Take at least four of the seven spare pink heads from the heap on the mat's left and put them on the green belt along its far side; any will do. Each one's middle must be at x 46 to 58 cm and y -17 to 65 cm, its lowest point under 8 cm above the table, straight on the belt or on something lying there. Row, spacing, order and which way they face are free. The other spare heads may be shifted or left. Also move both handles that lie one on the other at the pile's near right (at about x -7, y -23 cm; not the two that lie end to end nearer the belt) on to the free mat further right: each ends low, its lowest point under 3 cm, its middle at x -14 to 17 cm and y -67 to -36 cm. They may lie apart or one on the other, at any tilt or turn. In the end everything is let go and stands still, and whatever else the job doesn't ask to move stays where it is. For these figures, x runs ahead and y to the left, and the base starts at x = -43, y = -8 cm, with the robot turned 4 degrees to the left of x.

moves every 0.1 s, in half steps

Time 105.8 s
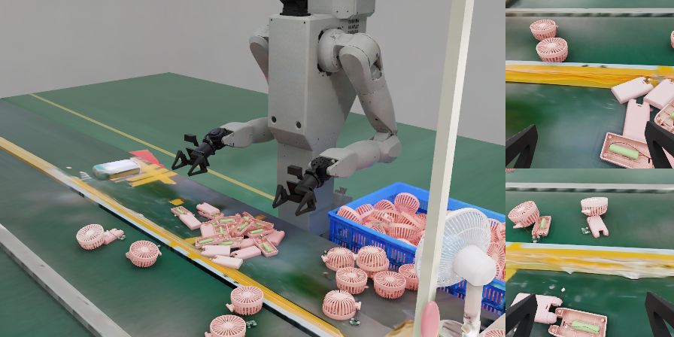C519 R431676741438538431426501567090e542663853 L524677657440539430425503566089e625663779 E502556

B500500502 E604533
R503506500 E604533
R503506500 E568512
R501504502 E516499
hold
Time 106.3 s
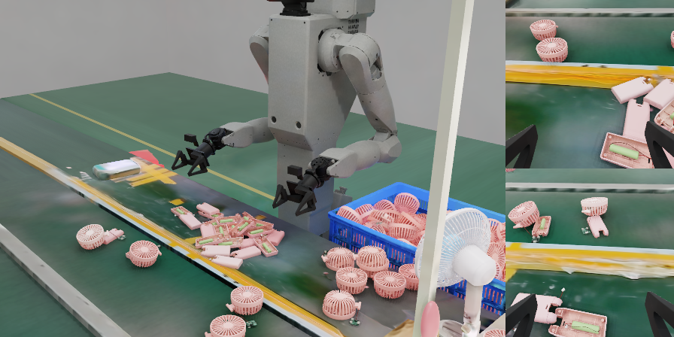C519 R431676741438538431426501567090e541663854 L524677657440539430425503566089e625663778 E521562

hold
R507508497508486499484 L525500486505500496500
R516516496515472500484 L548502475510502492500
R513518501520466503493 L563498464510502487500
R511518502522466502500 L564498466512502487500
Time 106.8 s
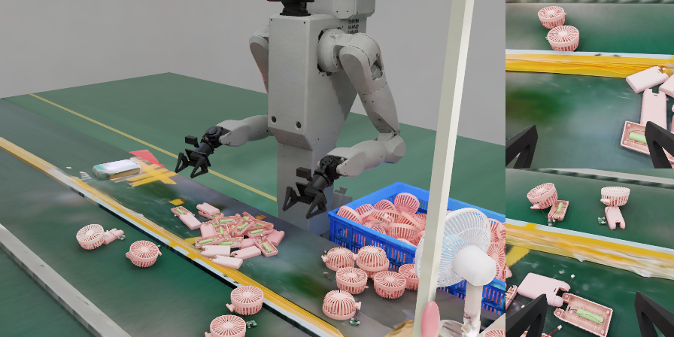C519 R434679740452546425415496552072e531662862 L533678651443547433425503566089e629663774 E521562

R513518499522466500500 L563500469513504489500
R514516497520466501500 L562500467513504489500
R513518499520466503500 L562502467512504487500
R511518500520466503500 L560500468512502487500
R511518500520466503500 L562500467512502487500
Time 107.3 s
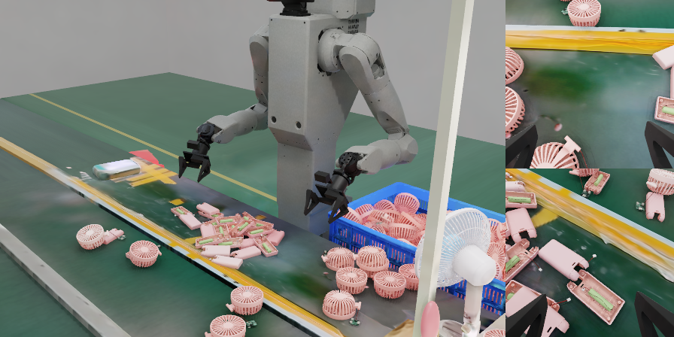C519 R439683739476559423403490523072e509659873 L550678643447561441426503568089e638661764 E521562

R510518498520466503500 L562500467513504489500e557480441
R509518501520466501500 L563500464515504488500e563474437
R507516502520466501500 L566502466513504484500
R507516502520466503500 L565502464511502485500
R506516500520466503500 L562504467513502489500
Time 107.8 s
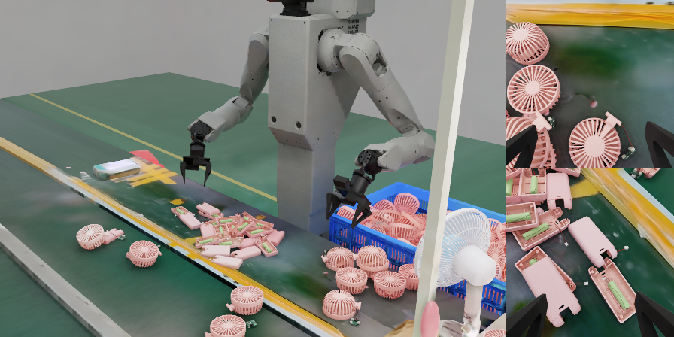C519 R444688739499571430401490490072e485652877 L565678635453572450428501569089e651655751 E521562

R504516500520466503500 L564504466515504488500e606420414
R502514499521468505500 L573504463515504483500e621394399
R500512500519468503500 L582502457514504482500e619378393
R499508498516472502500 L582502457516504481500e606378398
R491506499510482505500 L572502463513504484500e586390413
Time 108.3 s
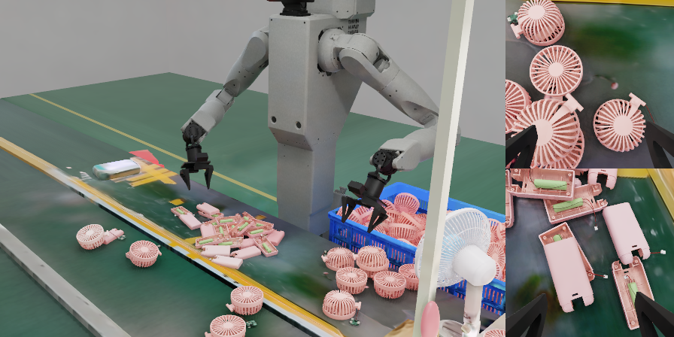C519 R447692739516582445408493462072e465645874 L577679629457580458429499571089e668640736 E521562

R495504498508484503500 L564500466511504485500e569402424
R502506499509484501500 L553500471510504487500e552418437
R504508500509486501500 L541502478506502489500e537436451
R492500497505490502500 L527502487503502492500
R495502498505492502500 L519502493504502494500
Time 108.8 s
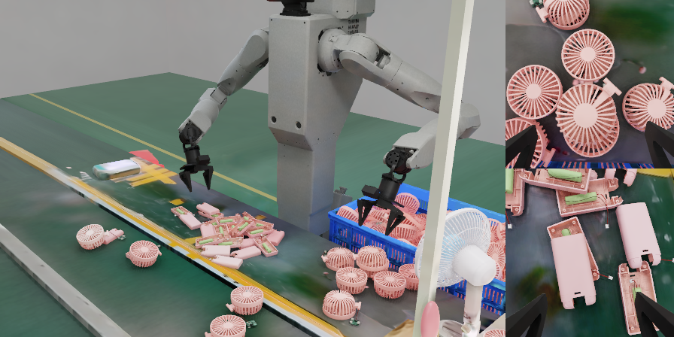C519 R449694739522585452413495451072e457642871 L588678623463585463430501571089e679624725 E521562

R497504499504492500500 L514504497
L509502496e515468479
R500504500505490502500 Le515464479
R505510502510482503500 L504500499
R504508499511478500500
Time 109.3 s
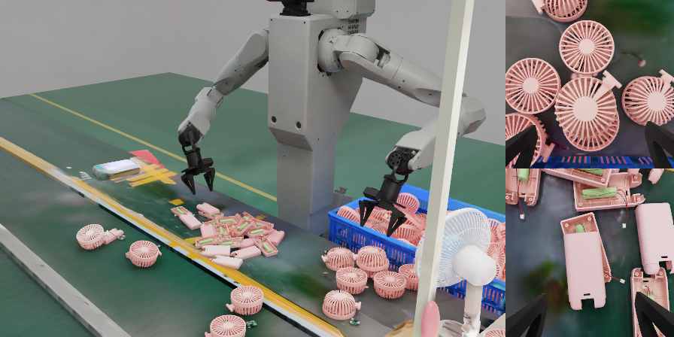C519 R452696739528588461419499442072e453641868 L589679624464587466431499572089e681619722 E521562

R491500495507486502500
R487496494 Le505486490
R493498498 Le505486491
R501504504
R501504504
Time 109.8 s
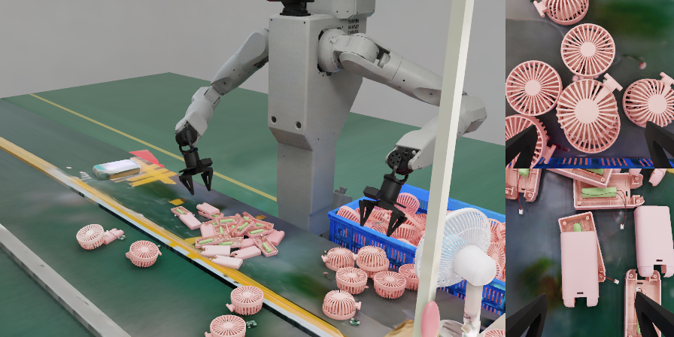C519 R450696738528589463421499438072e450641865 L589678623464586465431500572089e682618721 E521562

hold
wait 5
R510516494500494500500 L500524494
R523532487500486500500 L498546490
R531542479500484500500 L498560490
R528538468498484501500 L495554483500500500500
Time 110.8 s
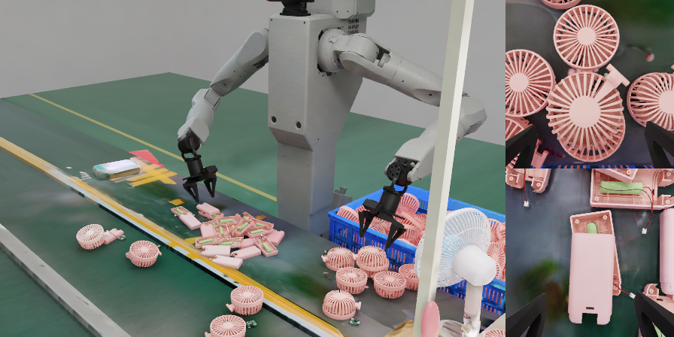C519 R455704738531590468428500431072e451642862 L589690624464587467431498572089e681619719 E521562

R523538470497490499500 L493548481e490498469
R515538473 L492544480e490496469
R512536480 L495532487
R509536486 L494522491
R508526486 L495516493
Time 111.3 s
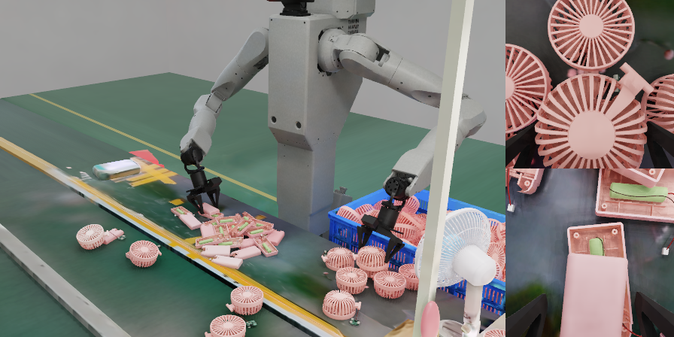C519 R458714734532589469430501429072e453647857 L588700621464587467431499572089e679619715 E521562

R504520488 L495512493
R503508490498500501460 L499506496498500501460e501488487
R502502493498500501460 L499500496498500501460e503484486
R499500492498500501465 L499498498500500500460
R499500492498500501478 L500500500500500500460
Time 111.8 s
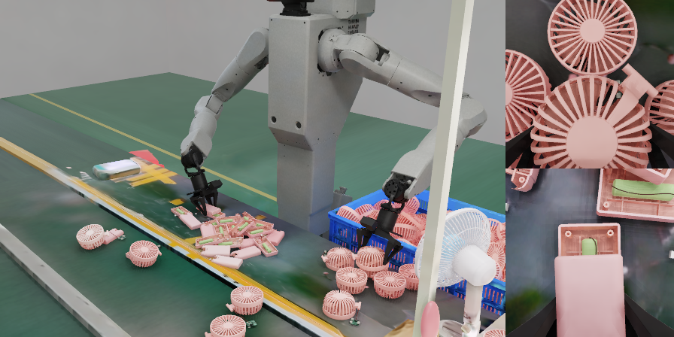C519 R458715734533589469430501428046e454648857 L587700620464587466431500572085e679618713 E521562

R499500492498502501478 L498494501500500500460
R499500492498502501478 L498488501
R500494494 L500476500
R500488494 L498466501
R500462494 L491464499e505484491
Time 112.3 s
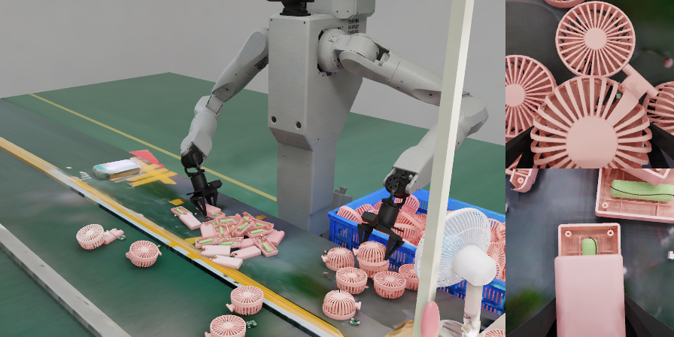C519 R458715734532589469430501429046e454648857 L588695620464587465430500572085e680616713 E521562

R499440496 L482468498e501486487
R500438496 L486478497
R491454499 L492488497
R496470501
R501476502
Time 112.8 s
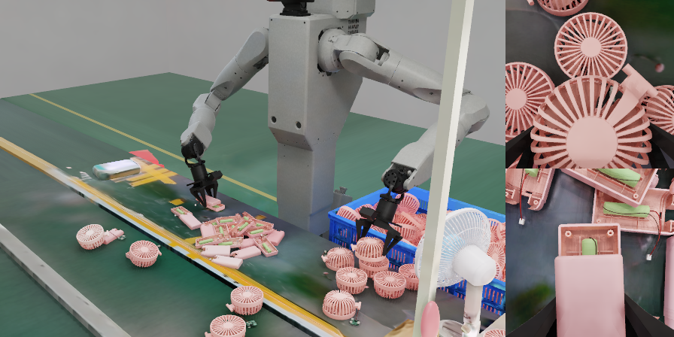C519 R459706733532589468430499429046e452646857 L586692620464587466431500572085e680615711 E521562

R500476500
R498476501 Le503488492
R497476499 Le503488490
R498476501
R498482501
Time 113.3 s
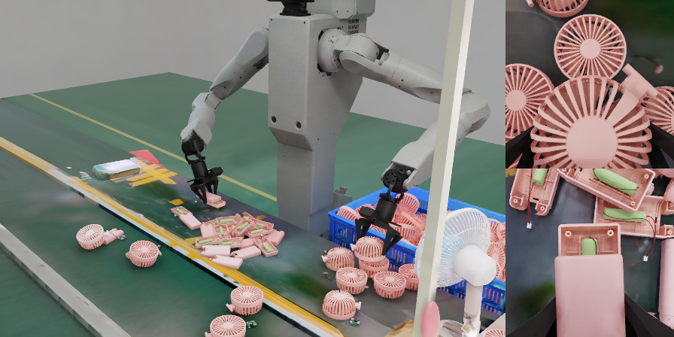C519 R459702733532589468430500429046e451645858 L586692619464587466431499572085e680614710 E521562

R498486501
R498490501
R498492501
R498492501
R497492499
R497492499
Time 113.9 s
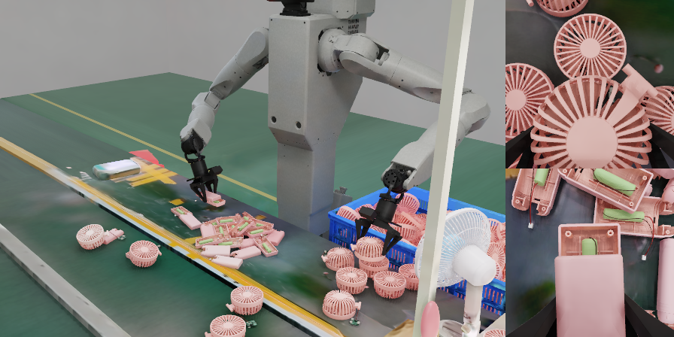C519 R458701733532589468430500429046e450645858 L586692620464587466431500572085e680613710 E521562

R499496498
R500498500
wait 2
B505497494
B509495489
B513493484
B516491483
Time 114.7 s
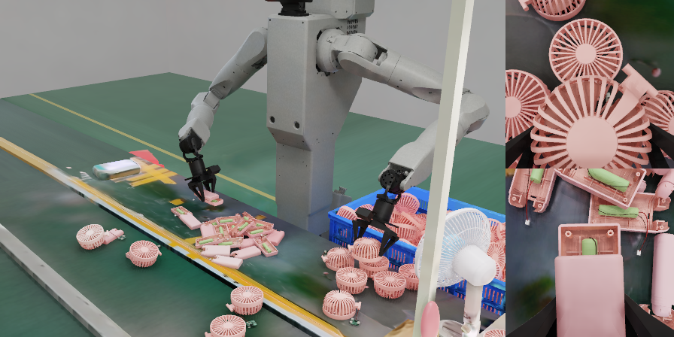C519 R456701733532589468429500430046e450645858 L582693619464587467432500573085e678613708 E521562

B517490482
B518490482
B518490482
B518490482
B517490482
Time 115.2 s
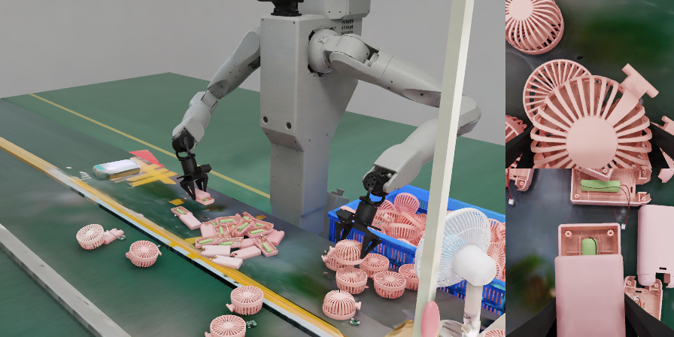C519 R448701736530589466426500433046e447645861 L568693615462587468435500576085e668613700 E521562

B517490482
B517490482
B517490483
B518490483
B518490482
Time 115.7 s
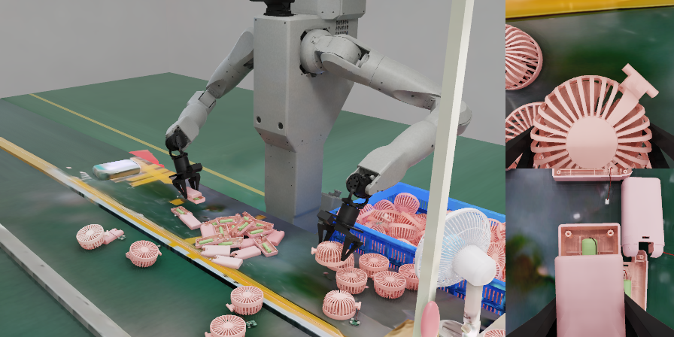C519 R440701739528589465423500437046e445645864 L555693613461587470439500579085e658613693 E521562

B518490482
B517490482
B517490482
B517490482
B517490482
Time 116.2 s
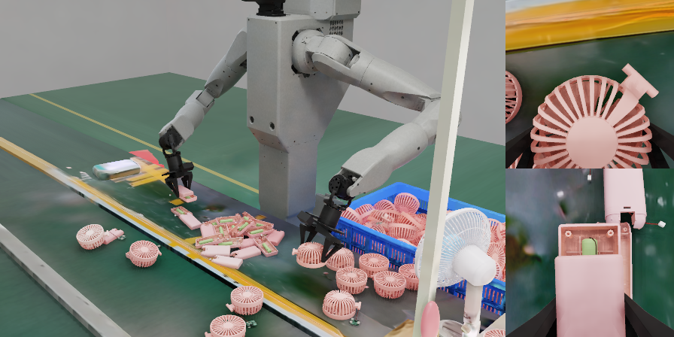C519 R432701743527589464420500441046e443645867 L540693611460587472443500582085e648613686 E521562

B518490483
B518490483
B518490483
B518490482
B517490482
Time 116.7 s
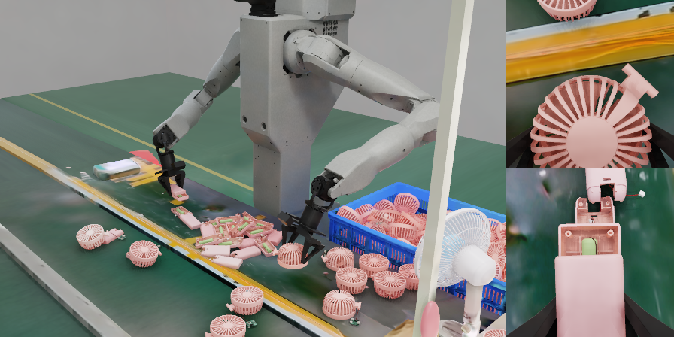C519 R424701747525589462417500444046e442645870 L526693610458587474447500585085e637613679 E521562

B517491482
B517491482
B517491482
B518490482
B518490482
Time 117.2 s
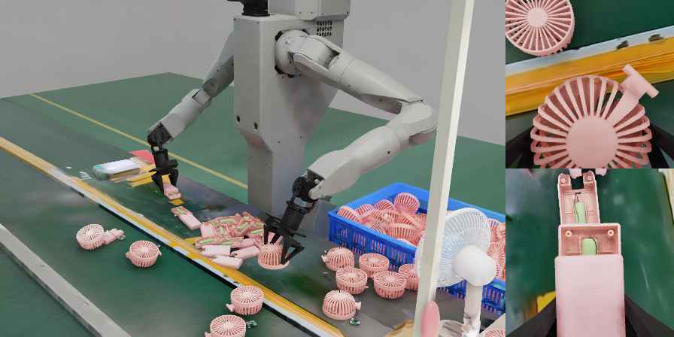C519 R417701751523589461414500448046e440645873 L512693609457587476451500587085e627613674 E521562

B514492488
B509495493
B505497497
hold
hold
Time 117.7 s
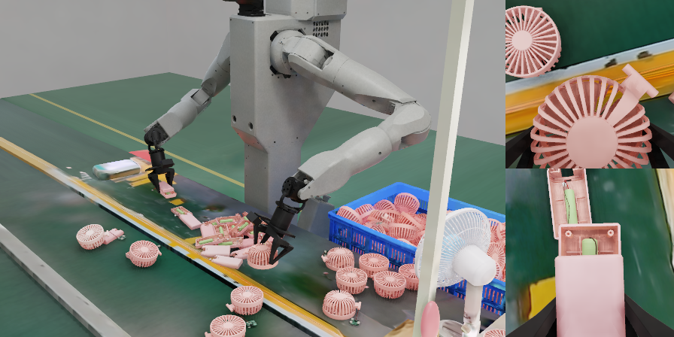C519 R413701753522589461413500450046e439644876 L506693609457587477453500588085e620614670 E521562

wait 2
R488502521 L481502482500494500490
R475504544 L462502463500490500490
R464506565 L446494445498488501490
R464508572 L440486437498488501490e445500444
R466510571 L435484434497486502490e442492436
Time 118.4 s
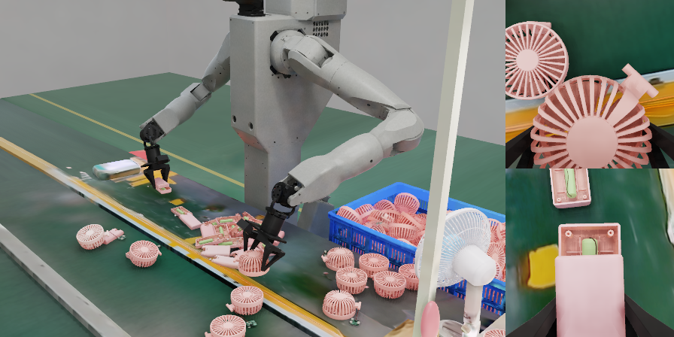C519 R406700763522589460414499450046e439639882 L498695603459588475445498584085e613617665 E521562

R466512568 L436482431496488501490
R470524563 L437484430497486502490e437508452
R473538558501500502490 L433490430497484502490e431514454
R481556544 L432492429498484501490e425518456
R488566531 L424486419497482502490e416526458
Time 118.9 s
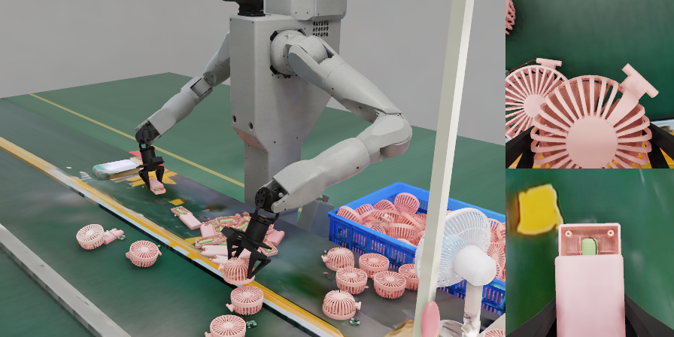C519 R399708776521589461414499450046e440634889 L488696593461588471439499579085e602619657 E521562

R495556516 L420484413497482502490e407532462
R504544502 L412484409497480502490e397536462
R506524495499500498528 L409488408498478501490e388540464
R506510495497500500528 L400490407498478501490e378542467
R503502498497498500523 L396490405500476503490e369542468
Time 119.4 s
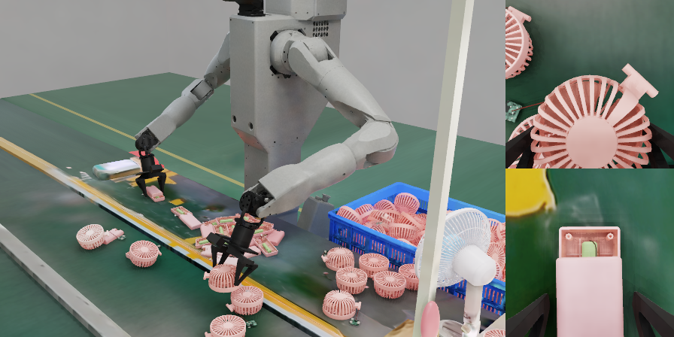C519 R398715778521590461413498450070e441636887 L479695582464587467432500573085e590623652 E521562

R504504499499498498505 L391488402500476503490e360540467
L386486398500476503490e350536467
L382486396498474501490e342532469
L378486394498474501490e333528468
L375486394498474501490e326522471
